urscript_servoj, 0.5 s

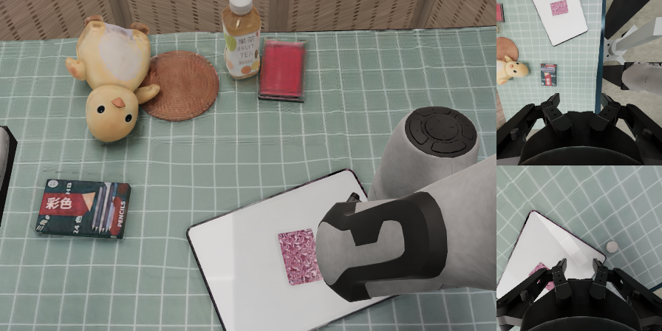R joints 13 10 -7 -151 1 163 -4, 432 -210 53, 3 -1 -100, -58 -81 0, 56. L joints 0 -41 1 -154 0 113 45, 327 255 310, 0 -1 -100, -100 -1 0, 85. Camera 103 -13 867, 50 0 -87, -1 -100 0
servoj([0.2298, 0.1820, -0.1302, -2.6357, 0.0131, 2.8421, -0.0671]) # right
rq_move(87) # right
servoj([0.0017, -0.7199, 0.0177, -2.6906, -0.0022, 1.9731, 0.7926]) # left
rq_move(0) # left

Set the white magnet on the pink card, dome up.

servoj([0.2023, 0.1613, -0.2180, -2.6569, 0.0928, 2.8158, 0.1973]) # right
rq_move(86) # right
